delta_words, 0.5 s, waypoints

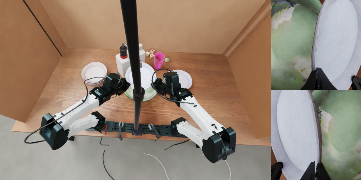R 118 680 427, -51 60 61, 65 74 -19, 6. L -35 691 434, 57 56 60, 57 -80 20, 3. Camera 878, 1 87 49, 100 -1 0

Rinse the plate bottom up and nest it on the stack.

R up 1 near 1 ccw 1 open 12 L down 1 away 1 ccw 1 tipright 1 close 3
